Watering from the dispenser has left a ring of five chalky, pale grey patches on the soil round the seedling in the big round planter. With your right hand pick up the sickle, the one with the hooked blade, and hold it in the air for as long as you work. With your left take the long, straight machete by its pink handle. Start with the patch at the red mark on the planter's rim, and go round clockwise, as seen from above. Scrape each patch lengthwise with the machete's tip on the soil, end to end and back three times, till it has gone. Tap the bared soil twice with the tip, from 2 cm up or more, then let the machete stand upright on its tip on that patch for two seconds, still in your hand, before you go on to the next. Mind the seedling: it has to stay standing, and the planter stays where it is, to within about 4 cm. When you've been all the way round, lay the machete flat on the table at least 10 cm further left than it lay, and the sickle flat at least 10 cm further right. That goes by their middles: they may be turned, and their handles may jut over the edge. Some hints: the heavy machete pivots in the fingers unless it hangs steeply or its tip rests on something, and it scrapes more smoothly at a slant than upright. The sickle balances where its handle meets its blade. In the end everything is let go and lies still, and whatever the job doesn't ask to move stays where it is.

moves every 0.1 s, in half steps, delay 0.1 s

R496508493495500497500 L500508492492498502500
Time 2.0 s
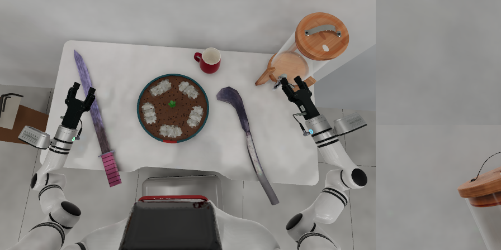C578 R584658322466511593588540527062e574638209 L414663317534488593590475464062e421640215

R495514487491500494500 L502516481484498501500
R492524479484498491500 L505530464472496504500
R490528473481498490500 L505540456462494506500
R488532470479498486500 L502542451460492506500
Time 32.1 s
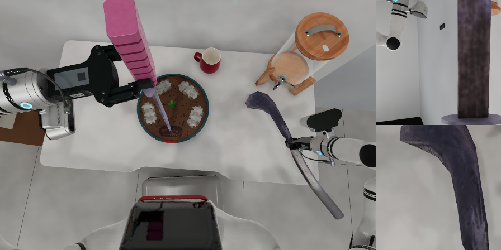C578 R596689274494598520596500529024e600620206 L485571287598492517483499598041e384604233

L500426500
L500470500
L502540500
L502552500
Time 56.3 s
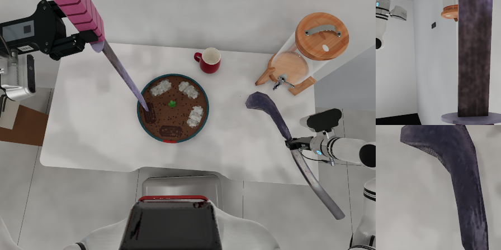C578 R596689274494598520596500529024e600620206 L463571306598491517483498598041e389601246

L500504500
L500504500
L493492516500494498490
L484480532499488494490
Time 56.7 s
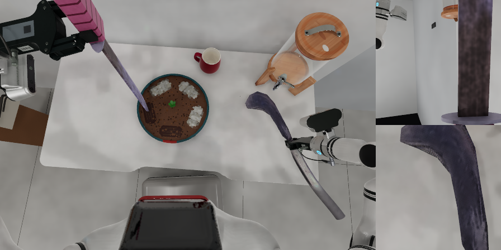C578 R596689274494598520596500529024e600620206 L463571306598491517482498598041e389601246

L487474556498482492490
L494468571502478489490
L500462569504478489490
L510466567506480489490
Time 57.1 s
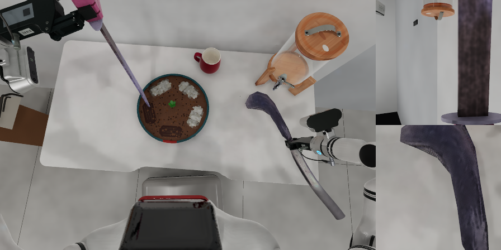C578 R596689274494598520596500529024e600620206 L461569318595489530470502595041e390601247

L516476568506480489490
L518480568505480487490
L521494561505476485490
L524506558507470484490
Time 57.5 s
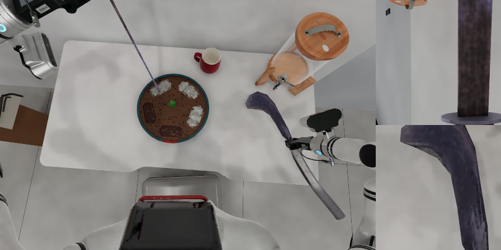C578 R596689274494598520596500529024e600620206 L464569331589483543457503590041e394606248

L514506538505476487490
L481504496505478485490
L456514466507476484490
L457516472506482489490
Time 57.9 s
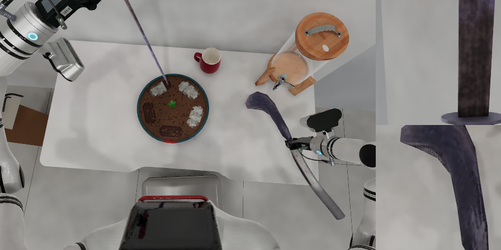C578 R596689274494598520596500529024e600620206 L465571335579474556443504582041e398616242

L459518470504484489490
L460520455504484491490
L453522452504482489490
L455526452504482489490
